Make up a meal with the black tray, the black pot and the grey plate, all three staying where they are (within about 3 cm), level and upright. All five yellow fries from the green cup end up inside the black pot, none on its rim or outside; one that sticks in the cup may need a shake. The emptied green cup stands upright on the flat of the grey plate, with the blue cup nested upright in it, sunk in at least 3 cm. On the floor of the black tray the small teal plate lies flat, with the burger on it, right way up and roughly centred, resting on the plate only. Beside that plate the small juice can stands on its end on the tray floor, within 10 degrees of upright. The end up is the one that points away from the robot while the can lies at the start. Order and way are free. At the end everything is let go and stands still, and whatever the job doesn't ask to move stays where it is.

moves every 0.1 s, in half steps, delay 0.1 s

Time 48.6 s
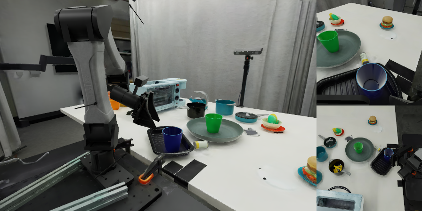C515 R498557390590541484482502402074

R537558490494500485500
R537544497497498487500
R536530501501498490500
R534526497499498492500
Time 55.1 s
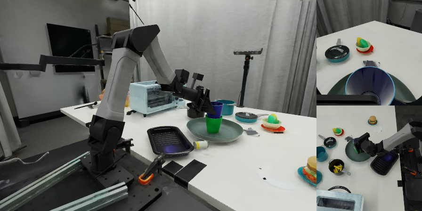C515 R562554421596529496497498400065

R499522510502494501500
R499522510502494501500
R499516510502494501500
R499512510503494500500
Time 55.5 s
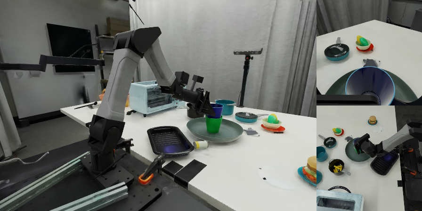C515 R562556421595530496497498400065

R499508510503494500514
R499506510503494500510
R498508509502494501508
R498508509500494500500
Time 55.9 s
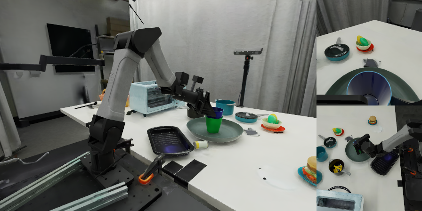C515 R562557422596529497497499400075

R498508506
R498506506
R499502504
hold
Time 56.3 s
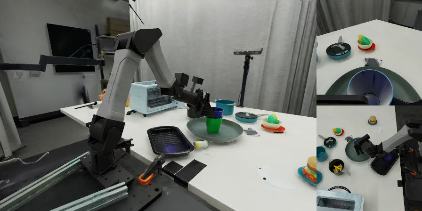C515 R562558422596529498499499400075

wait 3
R484496497499502502500
R468494492
R444478489497504503500
R423454493499502504500
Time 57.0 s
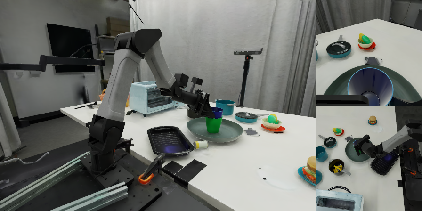C515 R560559422595530498499497400075

R433416493513502503500
R453386484527504502500
R491410448539510504500
R514454421542512509500
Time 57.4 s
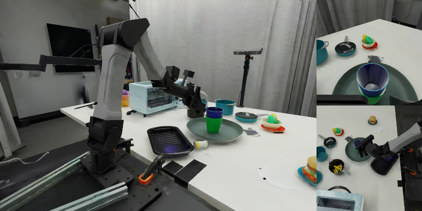C515 R550551423595532502502500400075

R516498425534510513500
R518520429534506515500
R519512440541502513500
R513492459542500509500
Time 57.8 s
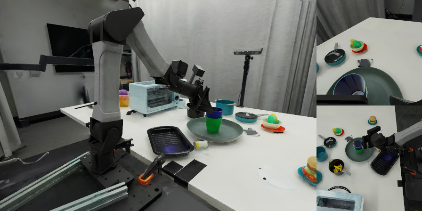C515 R555548409593536500493518402075

R524476455547502506500
R528472453551502504500
R521476463546502502500
R522482455546502504495
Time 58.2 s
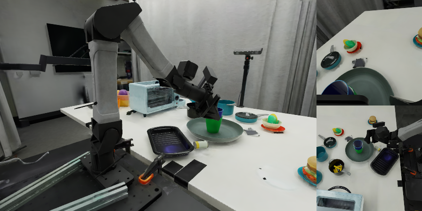C515 R559549398591542504488535407075

R523484454546502504495
R519480461544500503492
R523478451544504503492
R525478451547504503495
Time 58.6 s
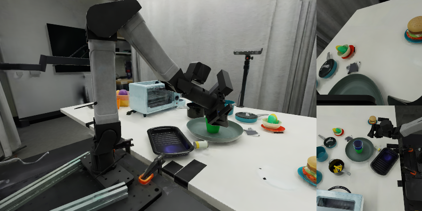C515 R563551387589545507481550415062

R522476458543502502492
R524482452543502502492
R524492450543502505492
R522500455540500505492
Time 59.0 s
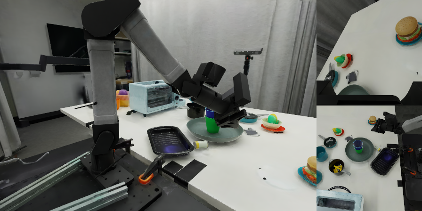C515 R568549376589545511476564427048

R521512450539502509492
R524512450540502508492
R527506449540502505492
R533502444539504504492
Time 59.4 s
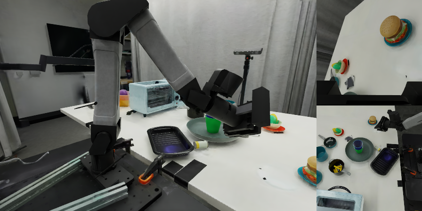C515 R571554365586549515469574440028

R539498444537504500492
R543496442535504498492
R533490460528502497496
R532496459527502499500
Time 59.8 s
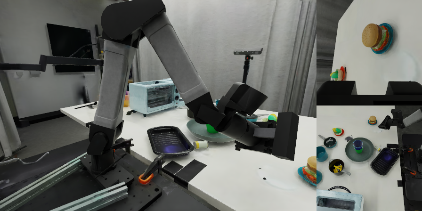C515 R575559353585550519462581455016

R533500454530504499492
R539510444531504500507
R532508449526504501500
R528504453523504501500
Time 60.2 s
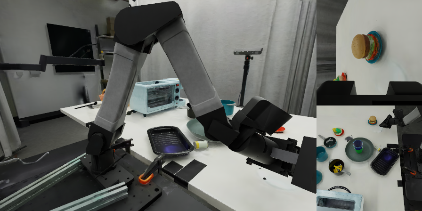C515 R579564344584550523459585466013

R527496465520504498500
R527496471518502497500
R519492480514502499500
R517494480511502499500
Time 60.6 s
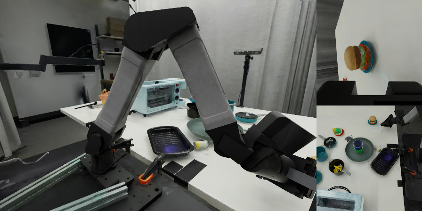C515 R581567338584549525457587474012

R518490479511504499500
R519492480511504499500
R518496479510504501500
R515496479508504499500
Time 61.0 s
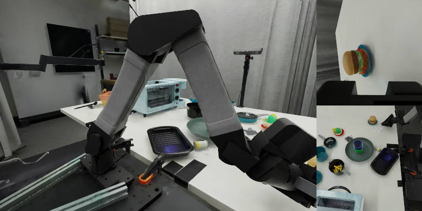C515 R583568335584548526457587478012

R515496482508504499500
R515496482507504501500
R514494483507504501500
R514488486506502499500
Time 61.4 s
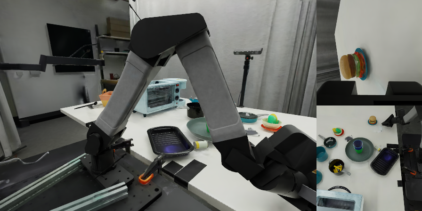C515 R583570333584548526456587480012

R511488491
R509490495
R508492496
R508494496
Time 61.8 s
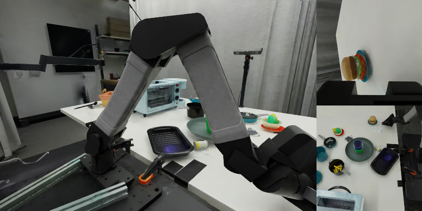C515 R584569332584547526456588481012

R508492496
R505494497
hold
hold
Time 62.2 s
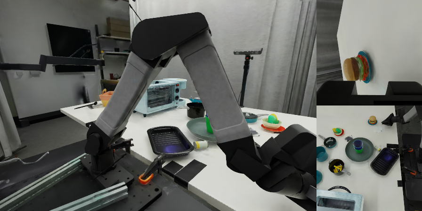C515 R585568331584547526457588482012

hold
hold
hold
hold
